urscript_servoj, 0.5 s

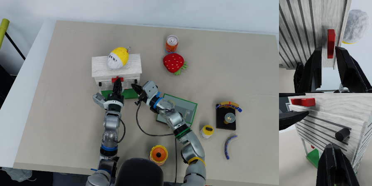R joints -68 -17 41 31 50 13 19, 429 64 164, 59 80 -11, 80 -60 -1, 0. L joints -34 9 7 -21 -87 -3 48, 414 120 219, 100 -6 -2, 2 0 100, 20. Camera -34 12 1058, 44 3 -90, 7 -100 1
servoj([-1.1949, -0.3050, 0.7216, 0.5418, 0.8733, 0.2284, 0.3316]) # right
rq_move(255) # right
servoj([-0.5984, 0.1644, 0.1198, -0.3582, -1.5255, -0.0513, 0.8458]) # left
rq_move(193) # left

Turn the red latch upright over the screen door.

servoj([-1.1960, -0.3030, 0.7216, 0.5426, 0.8733, 0.2284, 0.3264]) # right
servoj([-0.6075, 0.1696, 0.1237, -0.3481, -1.5304, -0.0503, 0.8452]) # left
rq_move(234) # left
